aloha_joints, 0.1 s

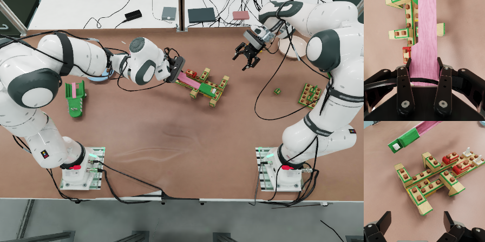R joints 3 21 1 -112 39 108 -135, 509 -323 162, -35 60 -72, 87 49 -2, 88. L joints -52 10 0 -129 -19 169 89, 409 8 205, 24 -44 -87, -77 46 -45, 43. Camera -268 -27 1087, 42 2 -91, 0 -100 -2
[-0.908, 0.178, 0.007, -2.256, -0.328, 2.950, 1.547, 0.48, 0.060, 0.373, 0.026, -1.948, 0.684, 1.881, -2.355, 0.99]

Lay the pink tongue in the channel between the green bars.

[-0.907, 0.184, 0.007, -2.246, -0.329, 2.945, 1.548, 0.03, 0.060, 0.373, 0.026, -1.948, 0.684, 1.881, -2.355, 0.99]
